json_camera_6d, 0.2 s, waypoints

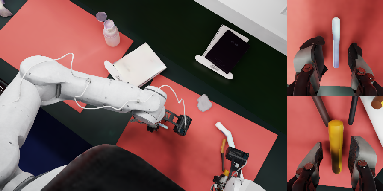R 290 310 967, 5 12 99, 93 35 -9, 38. L 53 105 1020, 15 31 94, -43 87 -22, 32. Camera 1029, 0 -24 -97
{"right": {"position": [0.290, 0.310, 0.967], "rotation": [0.361, -0.928, 0.090, 0.931, 0.353, -0.091], "gripper": 0.038}, "left": {"position": [0.053, 0.105, 1.020], "rotation": [0.889, 0.373, -0.266, -0.434, 0.873, -0.225], "gripper": 0.032}}

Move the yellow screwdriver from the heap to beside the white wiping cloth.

{"right": {"position": [0.291, 0.309, 0.967], "rotation": [0.359, -0.929, 0.086, 0.931, 0.352, -0.093], "gripper": 0.040}, "left": {"position": [0.054, 0.107, 1.022], "rotation": [0.887, 0.376, -0.267, -0.436, 0.872, -0.223], "gripper": 0.032}}
